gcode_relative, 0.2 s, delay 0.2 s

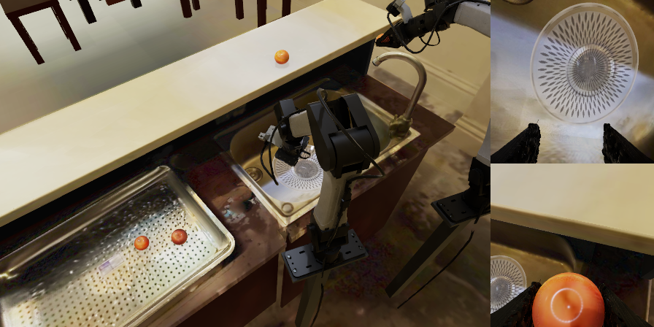R 520 -205 240, 63 46 -63, 53 -85 -9, 40. L 332 182 29, 37 -19 -91, 55 -75 38, 43. Camera -278 487 814, 62 -15 -77, -31 -95 -6

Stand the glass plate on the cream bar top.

T1 G91 G1 X0.3 Y20.6 Z14.2 A-0.6 B0.1 C-1.4 S38.1
T2 G91 G1 X-5.8 Y2.6 Z-28.3 A-1.5 B2.6 C1.8 S43.0
